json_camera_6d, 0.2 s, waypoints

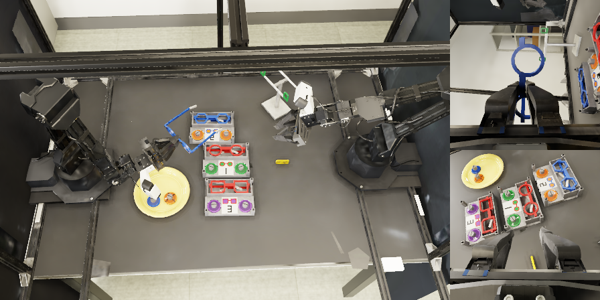R 159 -58 1207, -79 23 57, 24 -74 63, 39. L -142 -30 1175, 85 -50 13, 12 43 89, 7. Camera 1175, 0 -52 -86
{"right": {"position": [0.159, -0.058, 1.207], "rotation": [-0.564, -0.629, -0.536, 0.235, -0.744, 0.626], "gripper": 0.039}, "left": {"position": [-0.142, -0.030, 1.175], "rotation": [0.505, 0.750, -0.427, 0.118, 0.430, 0.895], "gripper": 0.007}}

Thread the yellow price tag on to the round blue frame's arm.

{"right": {"position": [0.172, -0.033, 1.231], "rotation": [-0.801, -0.434, -0.413, 0.190, -0.838, 0.511], "gripper": 0.040}, "left": {"position": [-0.142, -0.031, 1.178], "rotation": [0.509, 0.749, -0.423, 0.115, 0.428, 0.896], "gripper": 0.000}}
